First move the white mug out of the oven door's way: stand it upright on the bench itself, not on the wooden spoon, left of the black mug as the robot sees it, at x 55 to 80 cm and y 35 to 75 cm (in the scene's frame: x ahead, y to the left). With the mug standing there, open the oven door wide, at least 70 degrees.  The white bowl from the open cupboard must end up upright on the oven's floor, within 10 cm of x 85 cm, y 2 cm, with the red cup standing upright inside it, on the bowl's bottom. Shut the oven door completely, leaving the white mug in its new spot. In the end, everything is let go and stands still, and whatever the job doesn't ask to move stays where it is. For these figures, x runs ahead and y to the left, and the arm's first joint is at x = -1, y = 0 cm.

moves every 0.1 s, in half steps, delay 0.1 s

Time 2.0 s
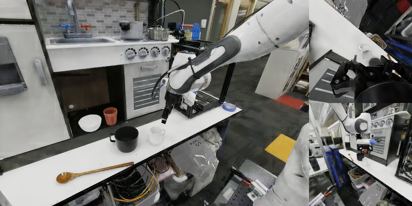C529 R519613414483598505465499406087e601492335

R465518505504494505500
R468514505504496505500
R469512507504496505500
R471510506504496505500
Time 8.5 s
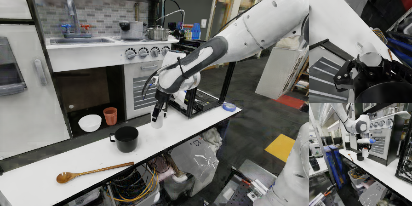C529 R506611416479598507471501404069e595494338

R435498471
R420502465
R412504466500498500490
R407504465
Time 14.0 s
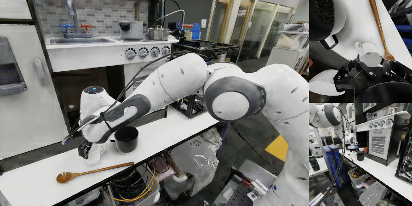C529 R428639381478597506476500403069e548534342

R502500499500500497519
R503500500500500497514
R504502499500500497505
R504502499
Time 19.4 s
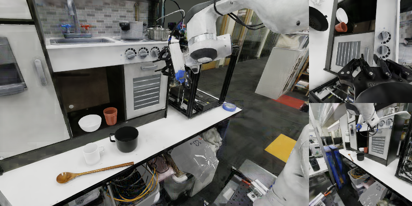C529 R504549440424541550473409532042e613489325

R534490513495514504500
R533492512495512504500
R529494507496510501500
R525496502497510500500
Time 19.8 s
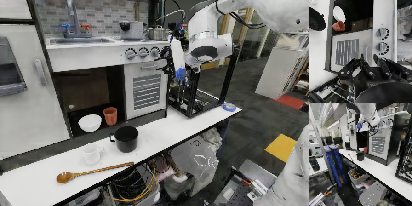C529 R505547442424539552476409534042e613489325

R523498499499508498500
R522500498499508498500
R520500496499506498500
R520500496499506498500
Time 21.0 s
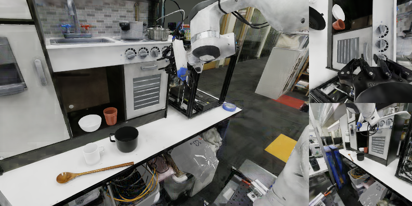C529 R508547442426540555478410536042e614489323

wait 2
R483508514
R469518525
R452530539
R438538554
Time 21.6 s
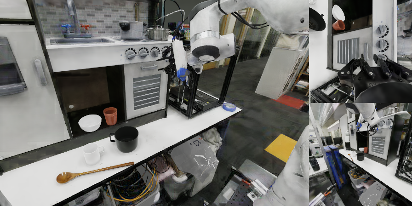C529 R508548442426540555479410537042e613489324

R427542565
R419544572
R433534563
R448522550
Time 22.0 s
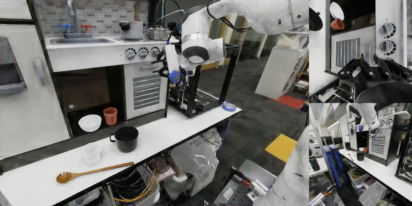C529 R500553447426541554479410538042e606490330

R464512538
R476502528
R481500521
R484500518
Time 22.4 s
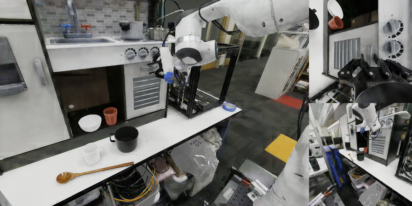C529 R497555451427541554478410538042e602492334

R486502517504498499460
R486504517503498497460
R486504517503498497460
R486506514503498497469
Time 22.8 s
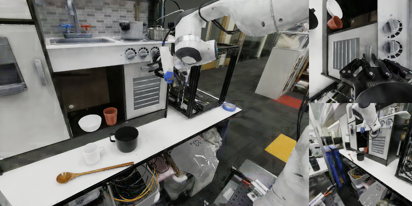C529 R496555451427540555479410538026e601492334

R490506510503498497478
R495506507502498499481
R494504505502498499481
R494504505502498499481
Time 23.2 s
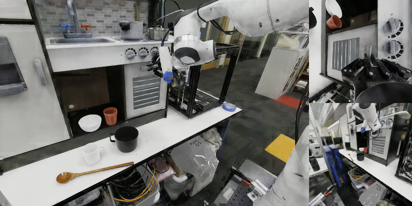C529 R495555452427540555478410537019e601492335

R494504505
R494504505
R494504505
R494504505
R508506491505492496490
R522506479506484492490
R540506464510476490490
R560508450510468487490
R583508440511466485490
R601510434513464484490
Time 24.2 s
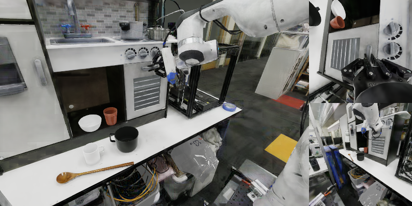C529 R497555450422540549472409531020e604491333

R618510439514464486490
R630510444515464487490
R642508458518464488490
R648508472521464491490
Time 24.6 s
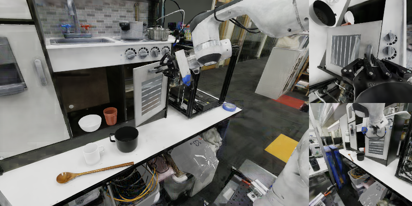C529 R507555443416541535462409517020e612489327

R621508483515478493490
R618508499516478494490
R617508510519476495490
R619506521520472496490
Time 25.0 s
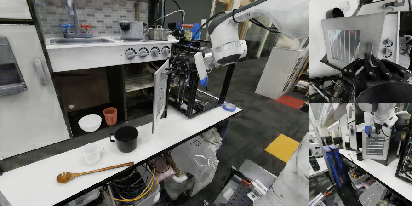C529 R521555440411540523459409503019e620489323

R616506531522474498490
R591506531516482497490
R569506534513484497490
R548506530510484497490
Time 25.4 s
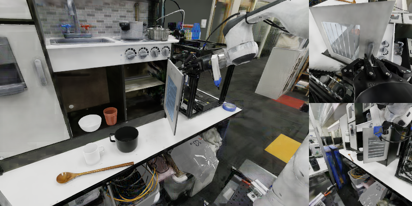C529 R535555443409538515460409489019e622489325

R543506530507484499490
R537506529507486499490
R534506529506488498490
R527506527506490498490
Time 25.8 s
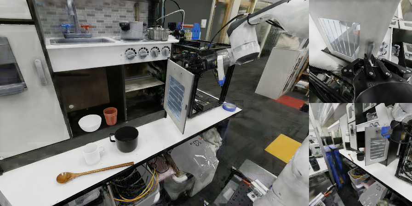C529 R541555445407536509463409483019e621489329

R524506527506492498490
R523506528506494498490
R522506526505494496490
R520506528505494496490
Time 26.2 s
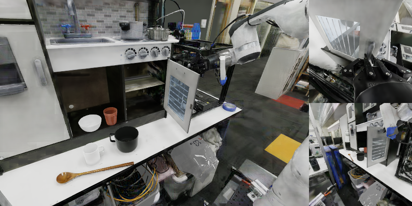C529 R543555447406535505465409479019e619490332

R516506523503496497490
R512506521
R508506516
R506506516
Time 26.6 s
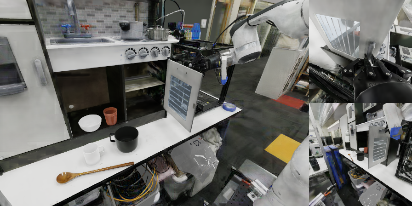C529 R545555448406534503466409477019e618490335

R504506515
R504506515
R504506515
R504506515
R504506515
R504506515
R504506515
R504506515
R504506515
R504506515501502494531
R504506515501502494531
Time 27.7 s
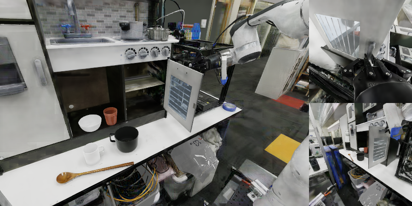C529 R545555448406534503466409477019e618490335

R504506515501502494531
R502508506499500496523
R502508496497500497514
R500504490497498500505
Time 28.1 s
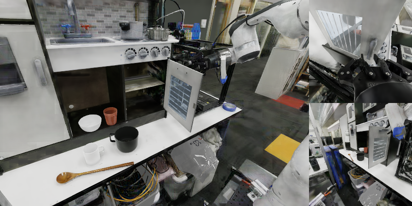C529 R546555452407536504464410476047e617491336

R498500488
R498498488
R500496490
R500496490
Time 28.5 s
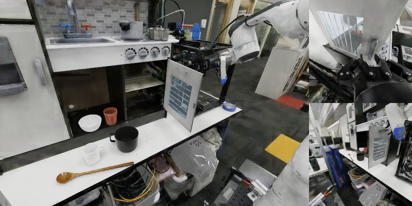C529 R546556451407536504464410476049e617491337

R501496492
R501496492
R501496492
R528484493
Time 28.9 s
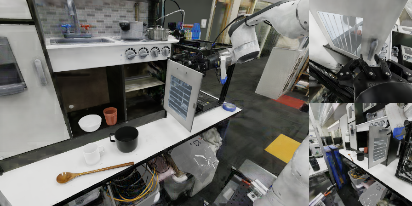C529 R545556451407536503464410477049e617491337

R555470491
R562466493
R549424496499508496500
R530388499494512489500
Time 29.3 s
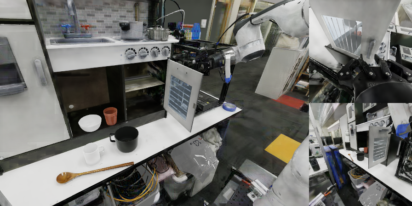C529 R551553450407536503464410477049e619490335

R491364486492516484500
R462356479493520479500
R434394464495520481500
R419438455494518484500
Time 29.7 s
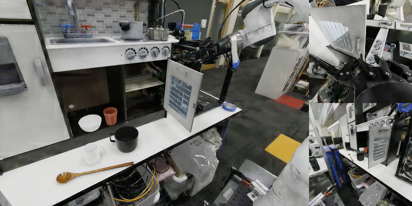C529 R552536448410543506456411484049e624489326

R414476452494516484500
R439502467495512488500
R441512466495512488500
R441514463495514488500
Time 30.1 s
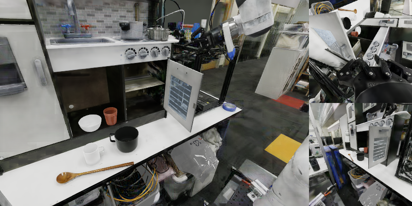C529 R540529440414550510449414490049e626489318

R430514456495516488500
R443510462497514490500
R440514462498514488500
R439522464498514488500
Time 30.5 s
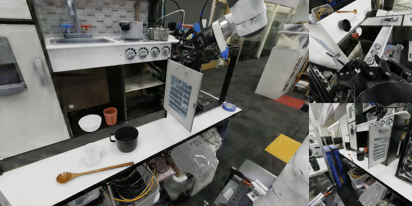C529 R530531434417555512444417496049e626489315

R428528463497514487500
R442524470497512490500
R440530474497512490500
R438538478497514490500
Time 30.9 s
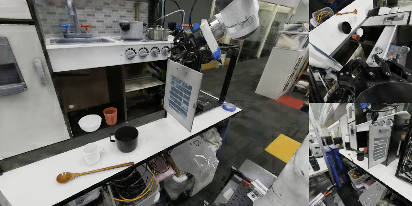C529 R520534428421560514440420501049e625489312

R430546478495516488500
R440540484497512490500
R436546488495512488495
R435552494495512488495
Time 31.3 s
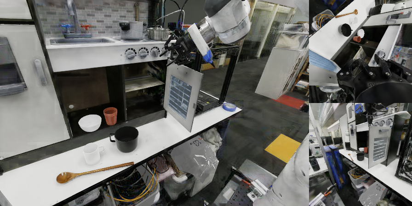C529 R512538423425564517436424506049e623489312

R425560494494514487500
R436552498497512490500
R433556501497512490500
R432558502495512488500
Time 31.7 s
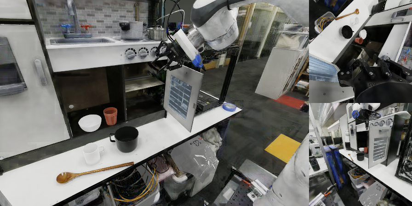C529 R503545420430569518432428512044e619489314

R424564503495514488500
R434550505495512491500
R430552506495512491500
R425556507495512491500
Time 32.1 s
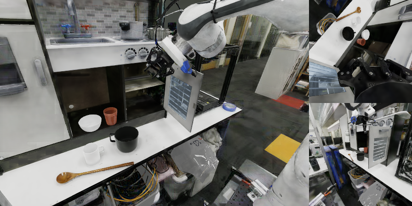C529 R496553418436574520428433517044e614489318

R417562506494512489500
R428550507495510494500
R427554509495510494500
R424556508494512492500
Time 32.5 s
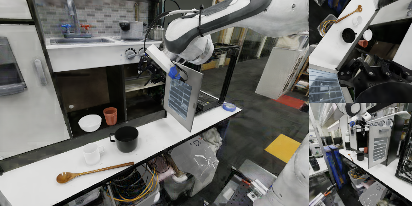C529 R487561416441578521425438522044e608489323

R417562506492514491500
R427550506493510495500
R423554507493510495500
R420556504493510495500
